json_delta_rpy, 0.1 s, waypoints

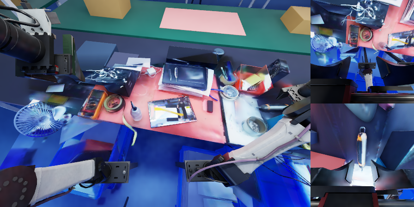R 292 -661 65, 0 -37 -93, -100 -1 1, 54. L 273 277 299, 46 0 -89, 0 -100 1, 87. Camera 44 5 542, 48 0 -88, -2 -100 -1

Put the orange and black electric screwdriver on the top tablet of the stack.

{"right": {"position": {"x": 1.1, "y": -2.4, "z": -34.1}, "rotation": {"roll": -0.5, "pitch": -0.3, "yaw": -0.4}, "grip": 0.64}, "left": {"position": {"x": -0.1, "y": 0.0, "z": 0.1}}}
